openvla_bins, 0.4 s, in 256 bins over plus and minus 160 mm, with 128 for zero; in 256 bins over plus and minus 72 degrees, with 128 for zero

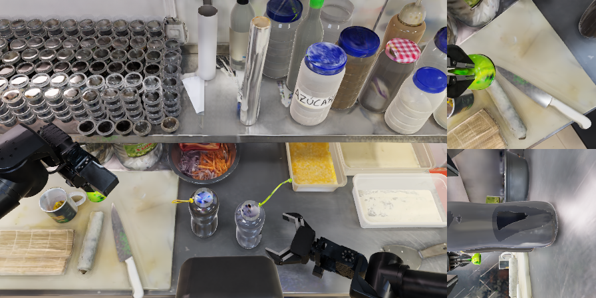R 130 228 939, -85 -28 46, -50 72 -48, 107. L -350 94 895, -1 51 86, -57 70 -43, 9. Camera 1053, 0 -56 -83

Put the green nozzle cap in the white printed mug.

128 128 128 128 128 128 255 46 132 153 129 131 133 0
